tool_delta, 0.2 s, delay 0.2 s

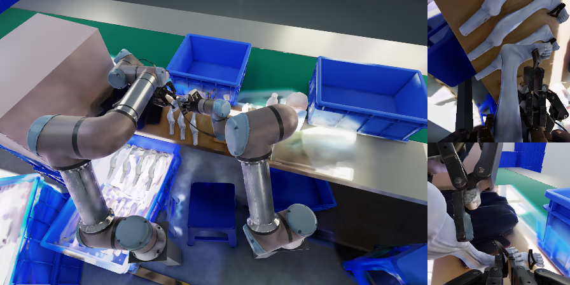R -179 901 813, -70 49 52, 58 -3 81, 10. L -199 834 756, 66 71 -23, 51 -20 84, 37. Camera 1066, -1 85 53, 100 1 0

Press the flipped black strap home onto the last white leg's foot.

R498500503500500500499 L500500500500500500483
